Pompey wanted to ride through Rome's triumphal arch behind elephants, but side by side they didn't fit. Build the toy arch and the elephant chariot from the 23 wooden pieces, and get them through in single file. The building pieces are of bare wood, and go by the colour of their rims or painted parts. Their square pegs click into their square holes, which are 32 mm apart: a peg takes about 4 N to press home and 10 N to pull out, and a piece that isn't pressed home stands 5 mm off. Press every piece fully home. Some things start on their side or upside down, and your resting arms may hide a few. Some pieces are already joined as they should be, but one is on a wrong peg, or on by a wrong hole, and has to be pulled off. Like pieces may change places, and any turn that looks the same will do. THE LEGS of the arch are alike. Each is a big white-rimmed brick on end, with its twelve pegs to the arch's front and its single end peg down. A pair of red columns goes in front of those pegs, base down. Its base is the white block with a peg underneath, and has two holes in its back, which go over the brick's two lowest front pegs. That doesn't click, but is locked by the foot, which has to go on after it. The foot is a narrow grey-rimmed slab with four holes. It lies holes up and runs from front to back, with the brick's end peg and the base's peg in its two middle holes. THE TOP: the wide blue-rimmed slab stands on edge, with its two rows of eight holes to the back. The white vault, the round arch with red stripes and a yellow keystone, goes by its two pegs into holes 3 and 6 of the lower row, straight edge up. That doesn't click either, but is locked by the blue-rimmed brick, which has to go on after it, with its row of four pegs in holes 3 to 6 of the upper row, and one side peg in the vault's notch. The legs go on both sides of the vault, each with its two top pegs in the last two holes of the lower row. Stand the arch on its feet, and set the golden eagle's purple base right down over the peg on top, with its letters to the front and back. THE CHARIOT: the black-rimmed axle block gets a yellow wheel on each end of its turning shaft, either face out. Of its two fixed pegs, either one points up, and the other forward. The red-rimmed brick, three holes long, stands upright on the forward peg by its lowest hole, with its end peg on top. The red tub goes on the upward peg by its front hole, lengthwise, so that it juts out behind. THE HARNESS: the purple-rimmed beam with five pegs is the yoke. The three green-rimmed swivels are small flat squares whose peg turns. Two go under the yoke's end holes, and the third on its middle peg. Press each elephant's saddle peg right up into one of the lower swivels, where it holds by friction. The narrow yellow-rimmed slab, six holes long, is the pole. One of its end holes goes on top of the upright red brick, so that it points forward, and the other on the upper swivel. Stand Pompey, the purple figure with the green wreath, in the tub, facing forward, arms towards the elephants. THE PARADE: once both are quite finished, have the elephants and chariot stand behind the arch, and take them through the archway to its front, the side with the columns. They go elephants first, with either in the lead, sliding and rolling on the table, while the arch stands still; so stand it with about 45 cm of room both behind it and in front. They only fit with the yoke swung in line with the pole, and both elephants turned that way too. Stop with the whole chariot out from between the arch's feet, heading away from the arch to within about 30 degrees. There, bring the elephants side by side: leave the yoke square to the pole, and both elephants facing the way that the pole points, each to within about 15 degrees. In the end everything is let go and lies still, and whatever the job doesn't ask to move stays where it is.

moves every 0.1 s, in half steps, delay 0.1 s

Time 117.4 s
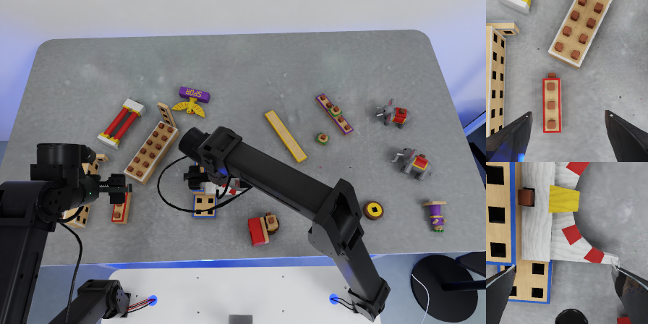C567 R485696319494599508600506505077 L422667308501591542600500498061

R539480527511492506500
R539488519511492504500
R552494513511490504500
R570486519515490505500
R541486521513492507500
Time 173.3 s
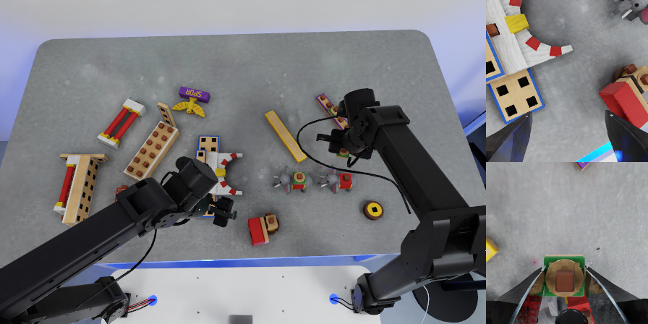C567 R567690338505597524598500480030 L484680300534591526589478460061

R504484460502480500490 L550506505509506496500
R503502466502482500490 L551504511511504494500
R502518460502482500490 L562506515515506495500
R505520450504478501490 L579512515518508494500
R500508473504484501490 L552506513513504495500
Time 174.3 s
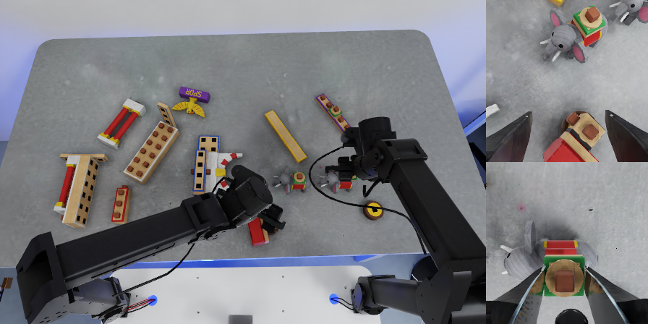C567 R569692324501597525600499500030 L513686302544581538581482444061

R498496502 L563508520522504494500
L577514521524506493500
L550508517518504494500
L552504515520502494500
L564510516524502493500
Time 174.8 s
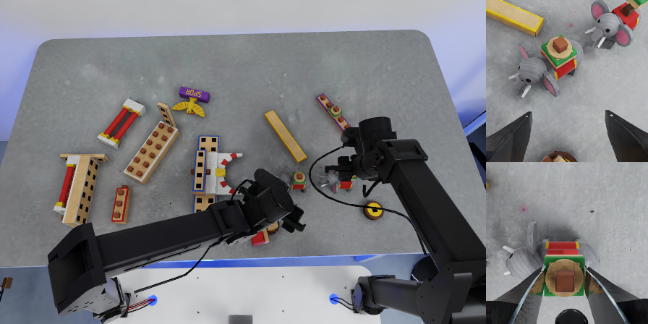C567 R569691324500597526600500500030 L526688306550573546578486439061

L577520512526504491500
L548512512518502494500
L550508513520500492500
L561512511524500491500
L566520506524500491500
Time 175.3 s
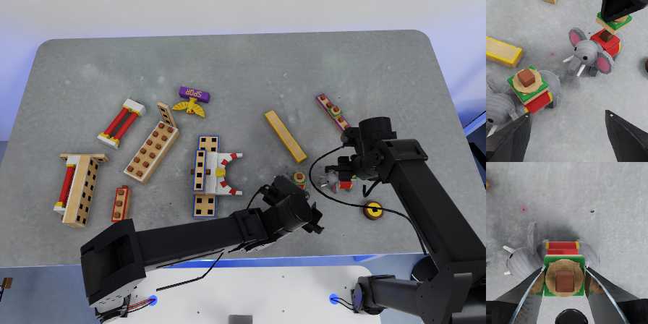C567 R569691324500597526600500500030 L539692308555562556576491436061

L546514504518500494500
L536508504516498493500
L532512503516498493500
L531518498513498495500
L527514500511498496500
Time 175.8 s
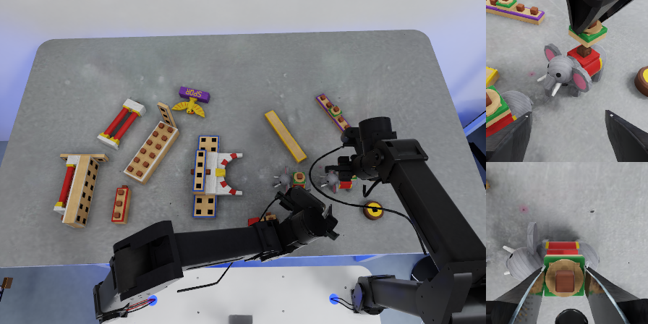C567 R569691324500597526600500500030 L549696307558552563575495434061

L520508500511498496500
L518508502509498498500
L516512501509498498500
L514512501506498499500
L515512499506500499500
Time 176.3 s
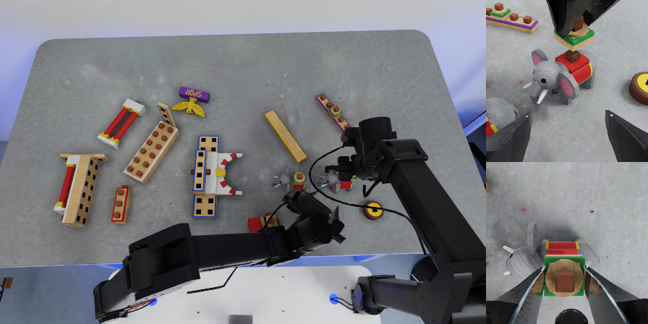C567 R569691324500597526600500500030 L554697307559546566576497435061

L513510499506500499500
L506508501
L502506502
L502506502
L502506502
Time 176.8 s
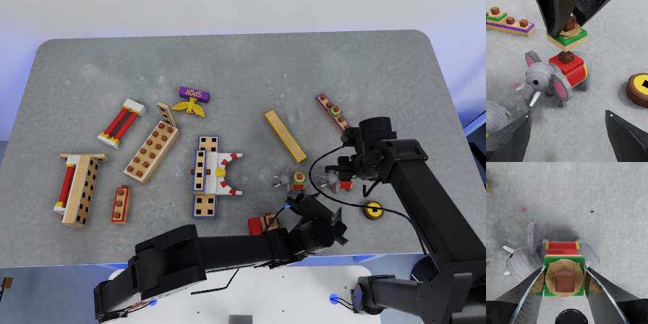C567 R569691324500597526600500500030 L555698307560544567575499434061

L500506502
L500506502
L500504500
hold
hold
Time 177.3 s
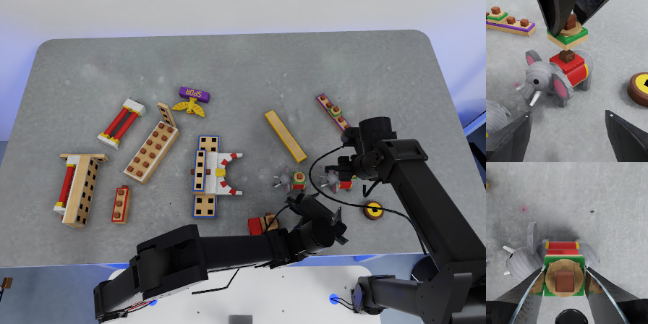C567 R569691324500597526600500500030 L556699307559544568576499435061

hold
R498506500
R498512500
R498516498
R498516498
R498512498
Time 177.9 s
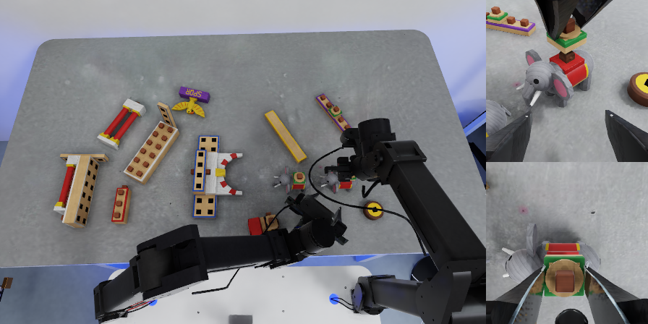C567 R569692324500596527600500500030 L556699307559544568576499435061

R498508498
R498504498
R498504498
R499504496
R501504496
hold
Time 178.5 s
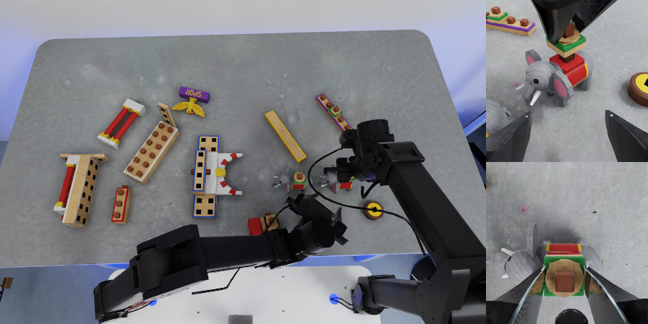C567 R568694324500596526600500501030 L556699307559544568576499435061

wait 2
R500502500
R500504500
R500506500
R500506500
R500506502
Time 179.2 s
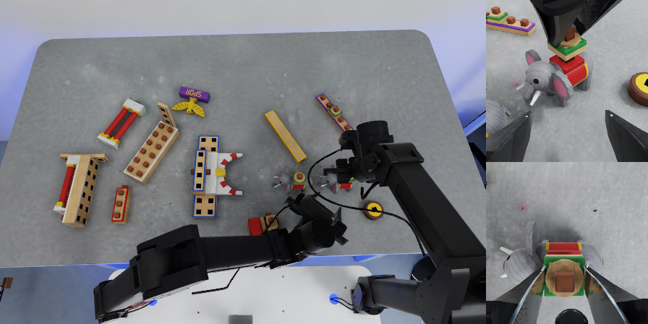C567 R568694324500597526600500501030 L556699307559544568576499435061

R500508502
R500508500
R500508500
R500504500
hold
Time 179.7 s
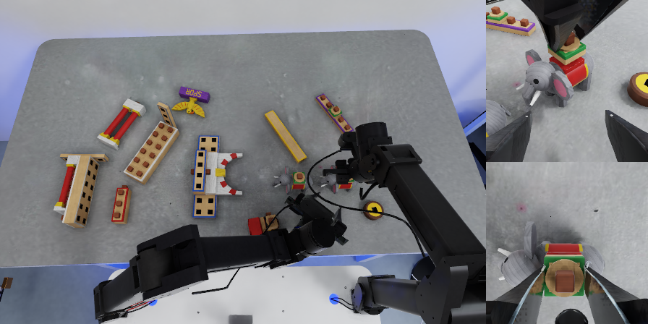C567 R568696324500596526600500501030 L556699307559544568576499435061

hold
hold
R500508498
R499512496496500499490
R499512496
R499514494
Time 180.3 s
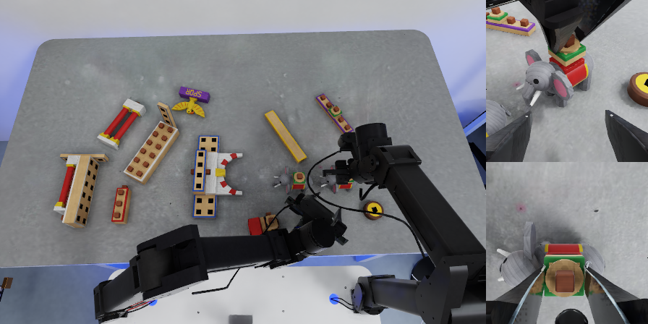C567 R568696324500596527600500501030 L556699307559544568576499435061

R500518492496500501490
R500518490
R500512492
R500510492494500501490
R500512492494500501490
